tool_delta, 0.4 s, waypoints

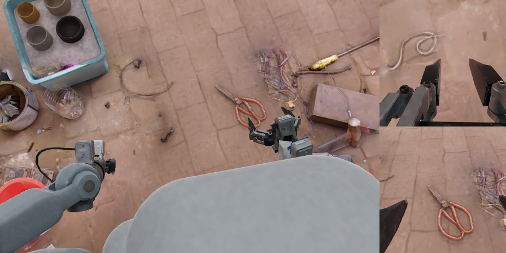R 215 957 249, -24 58 78, 95 -1 30, 101. L -259 1069 122, -3 96 28, 100 1 7, 32. Camera 1189, 0 98 21, 100 0 0

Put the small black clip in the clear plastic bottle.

L547617554482505554499
